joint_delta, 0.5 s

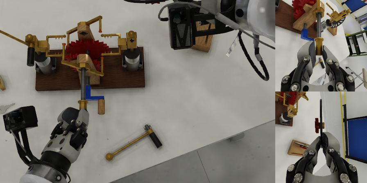R joints -50 -56 67 -103 -77 -57 43, 555 -134 305, 64 53 -55, 69 -10 71, 4. L joints 96 -62 -71 -115 22 10 -24, 436 101 149, 75 -55 -35, -18 -69 70, 16. Camera 204 50 925, 30 -9 -95, -29 -96 0

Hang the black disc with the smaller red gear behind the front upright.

R699494315635701503563496 L500500500500500500500484
